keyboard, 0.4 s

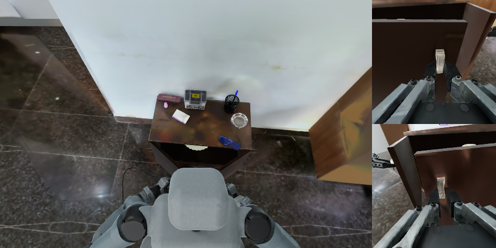R 159 1284 352, -61 31 73, 78 5 63, 13. L -49 1282 376, 75 29 60, 64 -4 -77, 13. Camera 1207, -1 87 49, 100 1 0

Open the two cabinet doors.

R> d41 s42 q7 x12 L> a48 s33 e8 x13
